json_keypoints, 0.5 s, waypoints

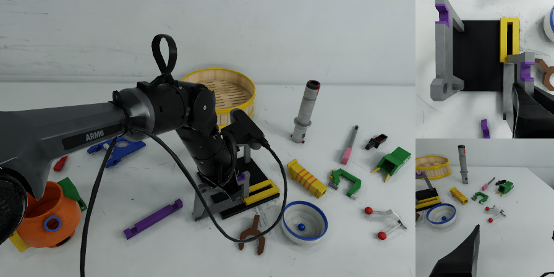R 172 -321 139, 93 -11 -35, -9 -99 5, 100. L 367 -23 81, 15 -31 -94, -91 -42 -1, 10. Camera 14 19 515, 74 -1 -67, 0 -100 1
{"right": {"points": [60.3, -308.6, 181.2, 177.4, -261.7, 135.6, 166.2, -380.8, 141.7]}, "left": {"points": [348.7, 14.4, 193.9, 353.1, -28.9, 81.1, 380.2, -16.3, 81.2]}}

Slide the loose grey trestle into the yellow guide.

{"left": {"points": [355.9, -0.5, 193.3, 361.8, -44.2, 80.9, 386.0, -32.9, 81.0]}}
